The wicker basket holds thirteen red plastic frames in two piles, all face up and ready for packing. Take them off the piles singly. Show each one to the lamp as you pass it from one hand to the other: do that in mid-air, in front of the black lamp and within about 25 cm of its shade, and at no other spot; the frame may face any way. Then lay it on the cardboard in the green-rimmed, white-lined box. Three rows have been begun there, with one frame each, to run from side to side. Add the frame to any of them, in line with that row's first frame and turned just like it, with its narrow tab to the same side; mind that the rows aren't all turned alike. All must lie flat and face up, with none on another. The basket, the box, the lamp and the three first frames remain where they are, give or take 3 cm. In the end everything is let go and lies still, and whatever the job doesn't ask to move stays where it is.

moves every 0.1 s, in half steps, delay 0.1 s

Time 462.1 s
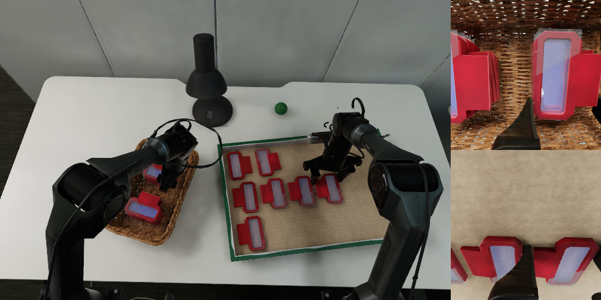C562 R582713339502596473600501510076 L465708341477597504531503595070

R500468500506500500500 L503398506503526503490
R499438501513502501500 L513406510504560510490
R493412504518504501500 L520428517507590516490
R455406523528520506513 L525448520509608523490
R417410536535536510513 L528454523510616527490
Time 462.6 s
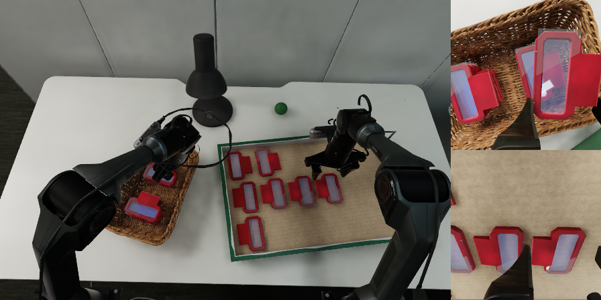C562 R581705341501598482600500508079 L468694343475596515560503580070

R381416543538552518508 L534456523511616531490
R366420547538560524500 L540454523511616534490
R360420541533562532500 L545452520511616537490
R359420534530562538500 L548450517513614538490
R357416524526562545500 L551450511516614541490
